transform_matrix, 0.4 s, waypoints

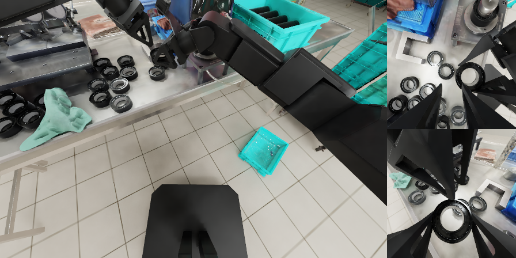R 620 128 114, 24 83 -50, 96 -28 -1, 67. L 638 171 149, 29 -31 -91, -72 -69 0, 37. Base. Camera 219 27 343, 49 -1 -87, 1 -100 2
right matrix: 0.148 0.960 0.239 0.620 0.482 -0.281 0.830 0.128 0.864 -0.008 -0.504 0.114; gripper: 0.067
left matrix: 0.629 -0.720 0.294 0.638 -0.652 -0.694 -0.306 0.171 0.424 0.000 -0.906 0.149; gripper: 0.037
base: 0.000 0.000 0.000

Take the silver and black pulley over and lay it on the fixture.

right matrix: 0.148 0.960 0.239 0.620 0.482 -0.281 0.830 0.129 0.864 -0.008 -0.504 0.113; gripper: 0.055
left matrix: 0.624 -0.723 0.297 0.638 -0.655 -0.691 -0.307 0.169 0.427 -0.003 -0.904 0.149
base: 0.000 0.000 -0.001
